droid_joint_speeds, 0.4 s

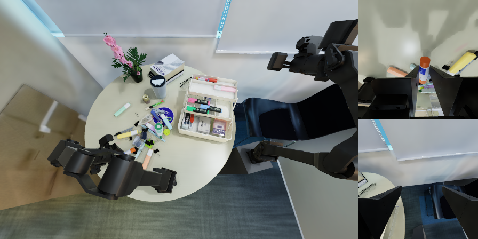R joints -22 70 74 -44 -1 1, 328 -360 285, 71 -27 -64, -38 -93 -2, 86. L joints 60 104 67 -69 15 -43, 159 425 50, 9 -36 -93, 96 27 -1, 18. Camera 12 182 652, 41 -10 -91, -23 -97 1

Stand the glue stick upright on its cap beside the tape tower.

[0.00, 0.00, 0.00, 0.00, 0.00, 0.00, 0.00, 0.00, -0.04, 0.07, -0.10, 0.00, 0.00, 0.87]
